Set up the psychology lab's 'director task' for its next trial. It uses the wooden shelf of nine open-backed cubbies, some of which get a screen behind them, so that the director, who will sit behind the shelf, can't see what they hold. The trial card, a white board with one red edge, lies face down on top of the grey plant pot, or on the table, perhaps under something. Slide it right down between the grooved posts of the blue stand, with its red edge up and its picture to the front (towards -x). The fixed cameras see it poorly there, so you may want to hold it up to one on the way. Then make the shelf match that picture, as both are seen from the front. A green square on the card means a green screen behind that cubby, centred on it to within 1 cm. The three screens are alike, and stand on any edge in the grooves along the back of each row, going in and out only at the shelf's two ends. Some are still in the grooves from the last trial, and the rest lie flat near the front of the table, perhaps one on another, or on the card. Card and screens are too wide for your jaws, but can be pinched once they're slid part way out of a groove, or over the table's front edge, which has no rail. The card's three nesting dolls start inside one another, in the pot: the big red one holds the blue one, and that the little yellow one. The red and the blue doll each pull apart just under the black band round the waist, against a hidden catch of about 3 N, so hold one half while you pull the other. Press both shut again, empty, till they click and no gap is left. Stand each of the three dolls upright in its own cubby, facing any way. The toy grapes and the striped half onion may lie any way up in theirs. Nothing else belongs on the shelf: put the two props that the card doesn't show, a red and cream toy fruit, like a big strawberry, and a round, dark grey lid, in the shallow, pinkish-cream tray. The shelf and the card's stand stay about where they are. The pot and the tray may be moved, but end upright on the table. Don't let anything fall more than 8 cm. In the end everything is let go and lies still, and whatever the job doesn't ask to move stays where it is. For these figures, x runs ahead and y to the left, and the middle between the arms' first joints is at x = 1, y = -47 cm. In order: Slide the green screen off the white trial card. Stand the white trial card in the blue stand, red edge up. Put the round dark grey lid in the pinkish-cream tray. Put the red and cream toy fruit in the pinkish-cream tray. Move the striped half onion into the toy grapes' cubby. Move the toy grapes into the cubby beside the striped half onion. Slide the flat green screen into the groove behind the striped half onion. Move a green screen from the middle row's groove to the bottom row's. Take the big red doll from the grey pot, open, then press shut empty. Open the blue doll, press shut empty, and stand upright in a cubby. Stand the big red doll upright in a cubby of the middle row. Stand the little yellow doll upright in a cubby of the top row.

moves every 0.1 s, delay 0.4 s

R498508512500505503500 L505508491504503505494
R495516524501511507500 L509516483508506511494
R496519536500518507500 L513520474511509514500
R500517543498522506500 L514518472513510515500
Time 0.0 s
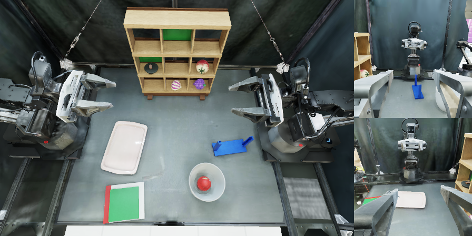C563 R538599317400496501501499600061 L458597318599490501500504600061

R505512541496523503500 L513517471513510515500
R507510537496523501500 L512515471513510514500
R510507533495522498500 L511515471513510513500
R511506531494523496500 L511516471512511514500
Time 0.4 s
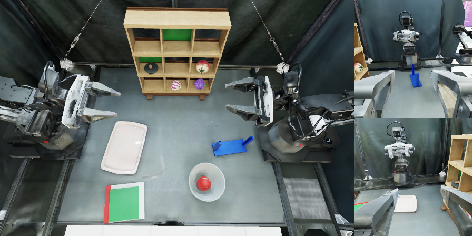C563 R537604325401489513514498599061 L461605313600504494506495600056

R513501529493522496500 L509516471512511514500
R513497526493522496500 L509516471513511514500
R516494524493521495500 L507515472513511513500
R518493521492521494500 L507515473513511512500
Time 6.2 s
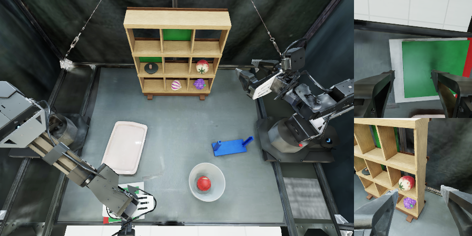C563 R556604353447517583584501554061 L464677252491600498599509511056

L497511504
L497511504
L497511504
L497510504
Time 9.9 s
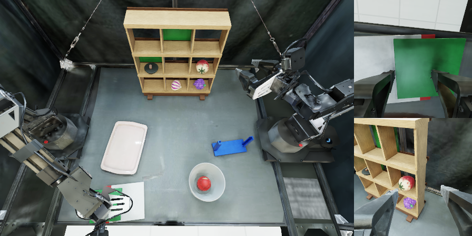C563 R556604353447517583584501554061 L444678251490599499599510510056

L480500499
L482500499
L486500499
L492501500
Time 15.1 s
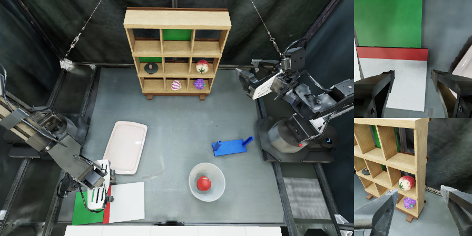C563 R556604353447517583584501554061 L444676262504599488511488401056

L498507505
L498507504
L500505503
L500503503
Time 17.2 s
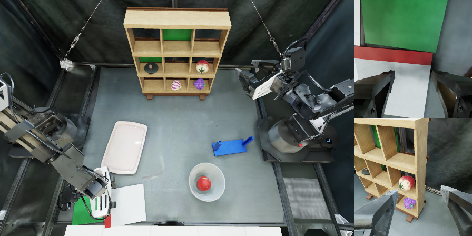C563 R556604353447517583584501554061 L445679257502600490525490404056

L504498481499495499500
L503498485499497499500
L503498486499497499500
L503498486499496499500
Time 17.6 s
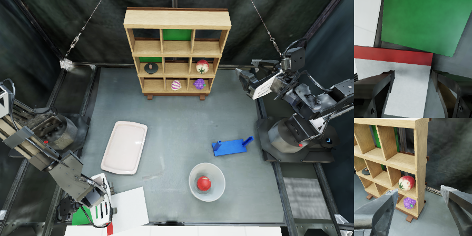C563 R556604353447517583584501554061 L446679252503600491534490407056

L503498484499496499500
L503497483499497499500
L503498485499497499500
L502498488
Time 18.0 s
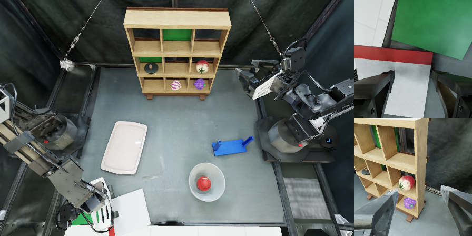C563 R556604353447517583584501554061 L447679249504600491539490409056

L501497491
L501498492
L501498492
L500498492
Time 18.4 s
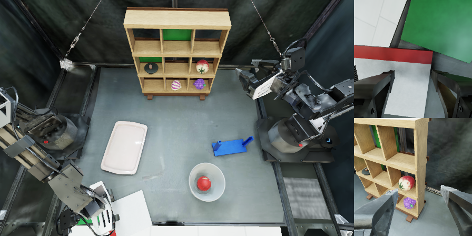C563 R556604353447517583584501554061 L448679247504600492543490410056

L501497492
L501498494
L500498494
L500498495
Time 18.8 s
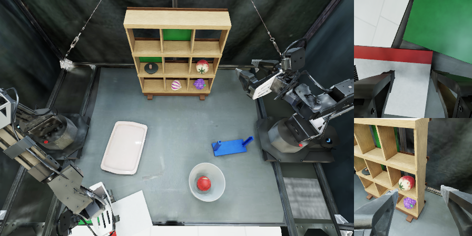C563 R556604353447517583584501554061 L448679246505600492544490411056

L500498497
L501498498
L502499499
L502498500
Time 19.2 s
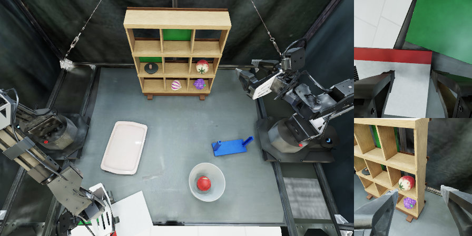C563 R556604353447517583584501554061 L448679245505599491543490410056

L502498500
L501498500
L501499500
hold
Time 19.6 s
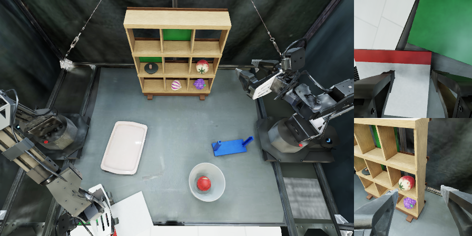C563 R556604353447517583584501554061 L448679244505599491543489410056

L499495503
L498491505
L502478498497500498500
L505467489494501497500
L510472475490501494500
L515481466486502492500
L514488465486502491500
L512492462486502491491
L510495460487502492491
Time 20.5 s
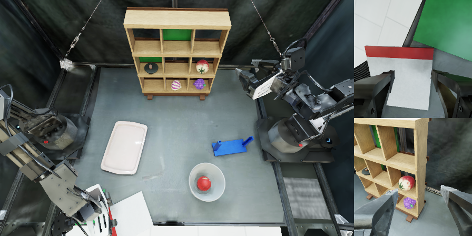C563 R556604353447517583584501554061 L449672242507599487543485411056

L510497460487502493495
L508500460487501493500
L507502458486499493500
L506503457486499492500
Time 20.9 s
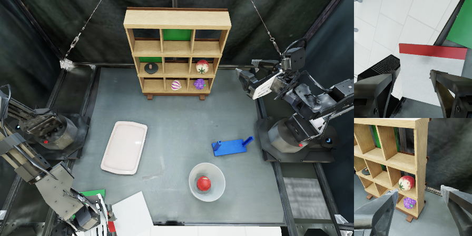C563 R556604353447517583584501554061 L454668231517594471540466415050

L503507456486498493492
L502510458486497493492
L499513458487496493495
L500508472491497495500
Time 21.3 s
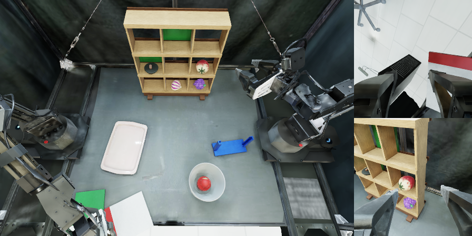C563 R556604353447517583584501554061 L457668217525586456536450422048

L500510473491495495500
L499512472489494495500
L500511477492493495500
L499510481493493496500
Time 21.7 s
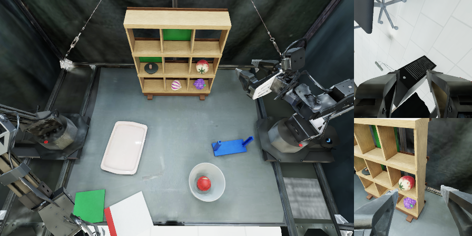C563 R556604353447517583584501554061 L457672203533577445535436432040

L502513482490488496493
L505517480487485493493
L507516483487483491500
L507513488488482490500
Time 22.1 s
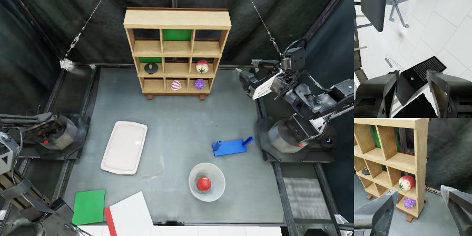C563 R556604353447517583584501554061 L457676195541569440532428439040

L511507496488481490494
L513504502489481489494
L515501508490481489500
L515498512490480488500
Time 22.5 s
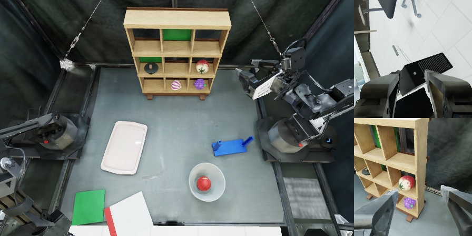C563 R556604353447517583584501554061 L459682189557557440535418455034

L514496517491480488500
L513494519491480488500
L512492522492480488500
L512490525493480488500
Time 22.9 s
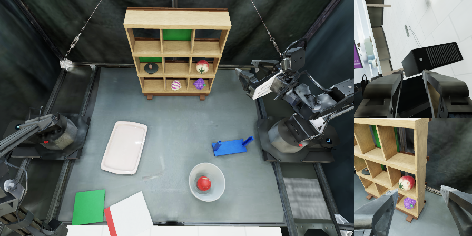C563 R556604353447517583584501554061 L463685190576542450532409473029

L509490529494480488500
L507489531495480488500
L504489531496481489500
L502491528497484490500
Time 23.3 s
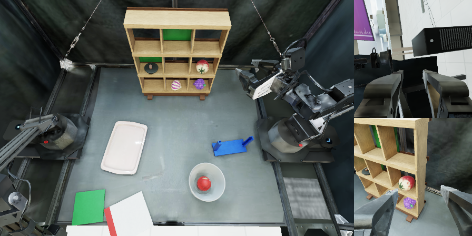C563 R556604353447517583584501554061 L467684198591526468523404488029

L501492523498487491500
L500492514498492494500
L499493511498494495500
L499494510499495496500
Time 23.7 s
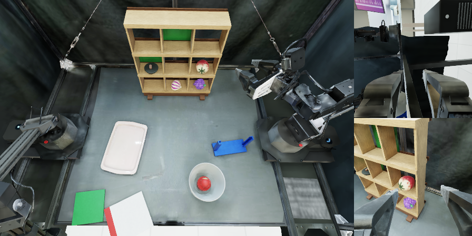C563 R556604353447517583584501554061 L469682208599513489512401496029

L499494510499495496500
L499495509499495496500
L499495508499495496500
L498495507499496496500
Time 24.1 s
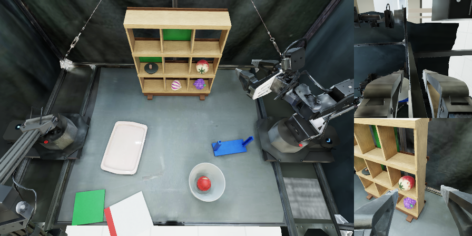C563 R556604353447517583584501554061 L469681214600506500506400497029

L499495508499496496500
L499495506499497497500
L499496502
L500496500
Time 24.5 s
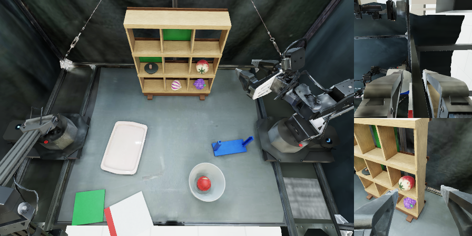C563 R556604353447517583584501554061 L469681218600503507503400498029

L500496499
L500496499
L500496499
L500496499
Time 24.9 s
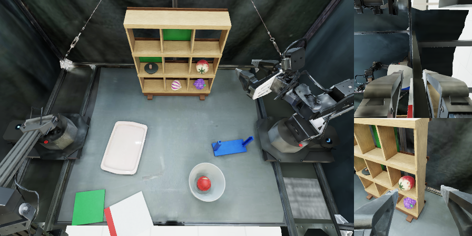C563 R556604353447517583584501554061 L469680220599501510501400498029

L500497499
L500498499
L499498499
L500498499
hold
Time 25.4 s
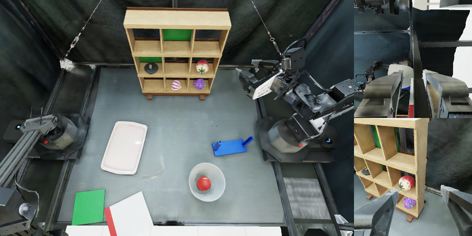C563 R556604353447517583584501554061 L469680220599500510500400498029

hold
L498499507500497500500
L497499514500494500500
L496499518500492500500
L497499518500493500500
L497499516500494500500
L498499511500496500500
L499499509500497500500
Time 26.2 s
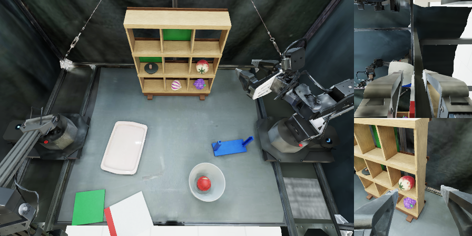C563 R556604353447517583584501554061 L468680222599499514500400499029

L499498509500496500500
L498499510501496501500
L498499511501496501500
L498499510501496501500
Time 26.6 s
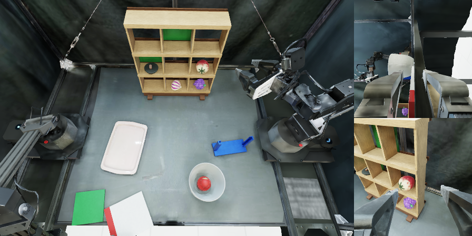C563 R556604353447517583584501554061 L467680226598499520499400499029

L499498507
L499497504
L500497503500499500472
L500497502500500500472
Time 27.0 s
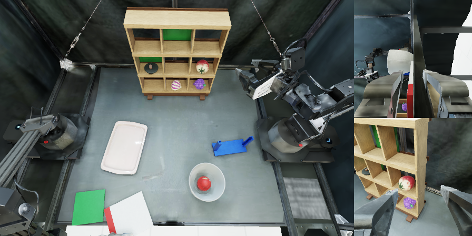C563 R556604353447517583584501554061 L467680228597499524500400499029

L500497502500500500486
L500498503
hold
hold
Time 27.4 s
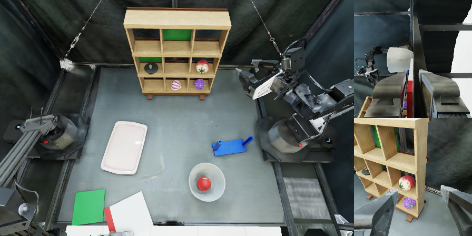C563 R556604353447517583584501554061 L467680229597499525500400499010

hold
hold
hold
hold
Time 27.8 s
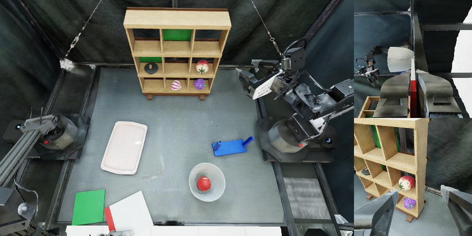C563 R556604353447517583584501554061 L466680230597499525500400498005

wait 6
R487507497498495502494 L501492498
R474513493495491505494 L501485496
R477513495496492504500 L500486497
R476516495495492503500 L500480499
R472518493494491504500 L500473500
R469521492493490504500 L500468499
R471522492492490502500 L507466502499499499497
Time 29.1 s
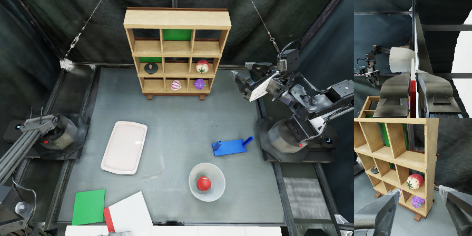C563 R550606352441518578580506559056 L467676229597500525500400500005

R473523492490490501500 L514466507498498499497
R474522492489490500500 L519463509497498498497
R483514495493493500500 L517475509498498498497
R485511494492494500493 L519476508498498498497
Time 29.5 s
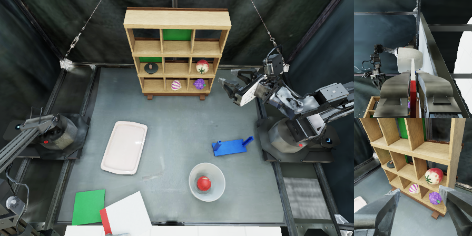C563 R541611349432520571574514566056 L467669229597500525500400500005

R482511492490494501493 L522474509497499498497
R479512492488493501500 L525467510495499498497
R484507495492495501500 L522475510497498498497
R484507494492495501500 L523476508496500499497
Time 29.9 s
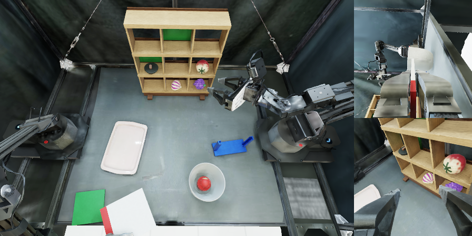C563 R532620345424529559565521573054 L471657231596499527497400505005

R482507492490495501500 L525475507494501499497
R480508492488494501500 L529470509492502499497
R485505495491496501500 L524477508494501499497
R486505494490496500500 L525478507492503500497
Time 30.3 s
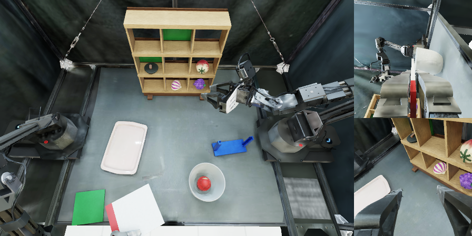C563 R526625342421536549560529575049 L478648233596498528495401510005

R483505491489495500500 L528477505490505501497
R481505490487494500500 L533472505488507501497
R487501495491496501500 L524481506492504501497
R485501493489495501493 L526482504491506502497
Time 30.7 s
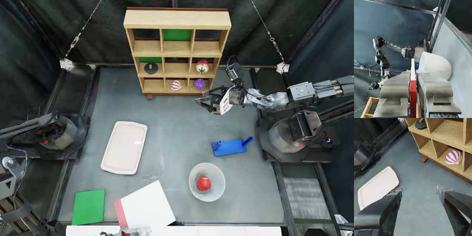C563 R521630339418543538555537575049 L486639236596500527495402519005

R480502489486494500493 L528481500488509503497
R482501490488494500500 L526482501489508502497
R481500489486494499500 L528483503489509503497
R478499486484492499500 L528483498487512504497
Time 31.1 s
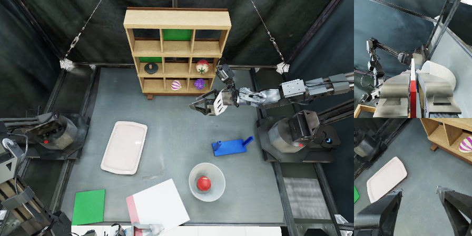C563 R516634335417549527551546573048 L495632238598505520498405531005

R475498484481491498500 L528483496485515506497
R476497482480490497500 L527484498485515507497
R476494482481489497494 L523486496486515508497
R477492482482488497494 L521489495487515509497
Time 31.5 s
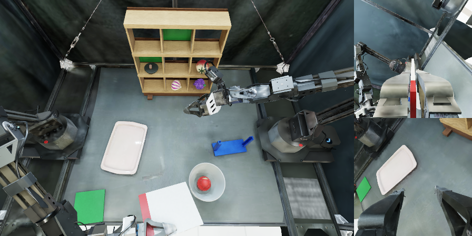C563 R510637330418555511546556569043 L504626237599511508506411545005

R479489482482489496500 L517490494487515510497
R481487483482489495500 L515490494486515511497
R483486484483489494500 L512488494486514511497
R484486484484488493500 L511487496486514511497
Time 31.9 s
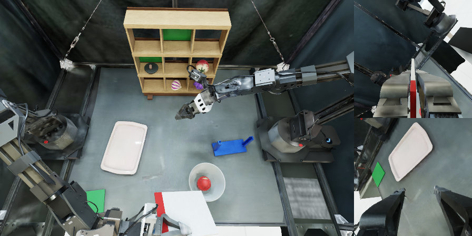C563 R502639323422561486542568560040 L512622236597520488523423559005

R486485485484488493493 L509488498487513512497
R487484485485488492493 L507488499488513513497
R489482487485489491495 L505489501488512514497
R490483486486489490500 L504489503488511515497
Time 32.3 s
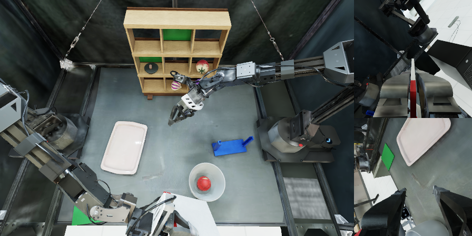C563 R497640316433563462543575550038 L516622235589530467545439565005

R491482487487490489500 L503491508491511516497
R492481488488490489500 L502491510493511516497
R493480488488489488500 L502491515492510516497
R495479487489489488500 L501495517492509517497
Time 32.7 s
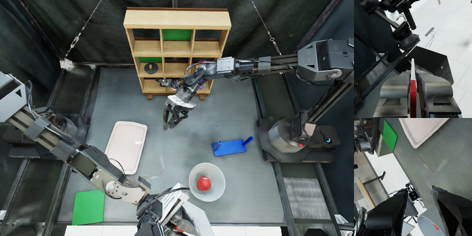C563 R493639310450564441548577542031 L516621235576539449564461566005

R496478486489489487500 L501498519493508519497
R496477486490490487500 L501503521493507520497
R497475482490489487500 L501508523495507521497
R498474481490488487500 L500509524495507521497
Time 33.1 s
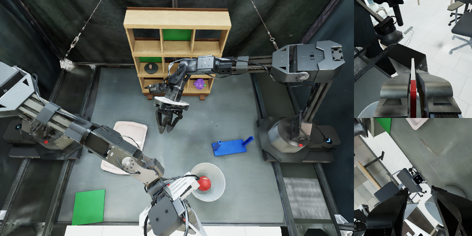C563 R491638306470562427558572538031 L515620238560548435578483560005

R500472480491487487500 L499511526496507521497
R501471480491487487500 L499512527497506522497
R502469481491488489500 L498514525499505520497
R503470482491489491500 L497513521500504517497
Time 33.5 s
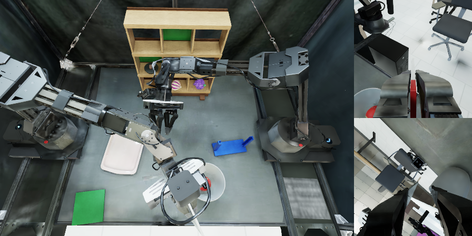C563 R491636303492557419569562537031 L513621246541555427584508553005

R504470485492490494500 L497511515500504514497
R503473489494493499500 L500507509499503508497
R502477493496496503500 L501506507499503506497
R501478494498498505500 L501505506499503506497
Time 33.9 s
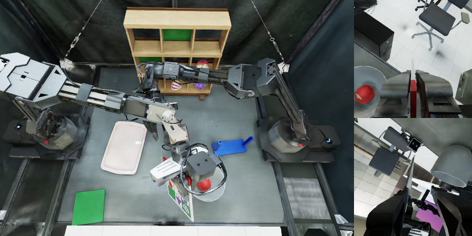C563 R491633298515549414576549542031 L510625255521562424582532548005

R501478495498499505500 L501506507499502506497
R502479495498499504500 L502505507499502505497
R501480495498499504500 L502505507499502505497
R502481495499499504500 L502504507499502505497
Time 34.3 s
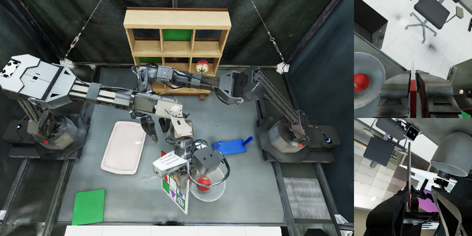C563 R491632296524544414577546545031 L508628259511564424579541546005

R501485497499500504500 L502505506499501505497
R501488499500500503500 L504502504
R501494500 L505501501
L505499500
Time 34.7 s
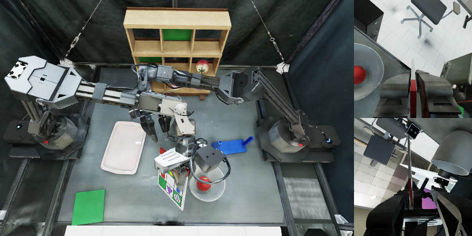C563 R491630295524543413577547544031 L506630261505566425576547545005

L505501500
L505500500
L505500500
L504499500
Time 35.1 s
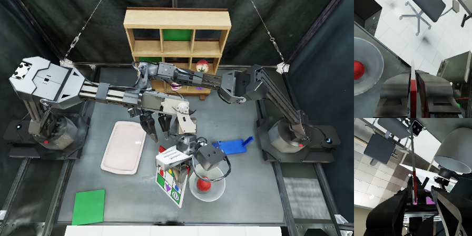C563 R491627295523544413575549544031 L506631262502566425574549545005

L503498500
hold
hold
hold
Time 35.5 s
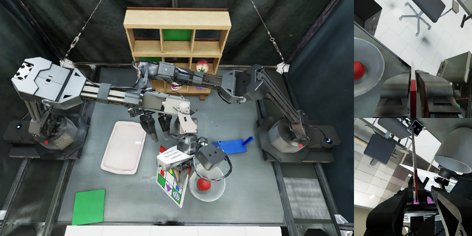C563 R491627295523544413575549544031 L507631262502566424574550545005

hold
R501504493
R502507486
R501506488
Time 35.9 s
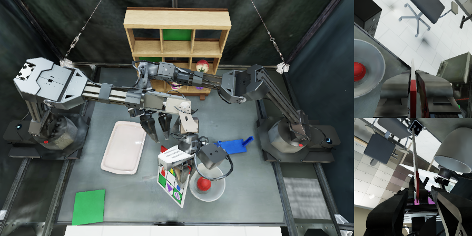C563 R491627295523544413575549544031 L507631262502565424574550544005

R502506486
R502506488499499500500
R502506489
R501505492
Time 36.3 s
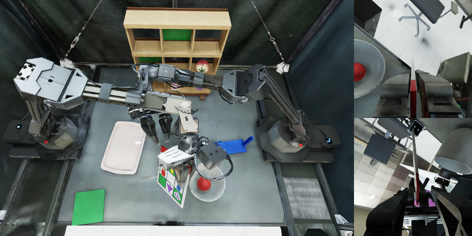C563 R492628293523544413575549544031 L507631262502565424575550544005

R501503493
R501502493
R501503492
R501504492
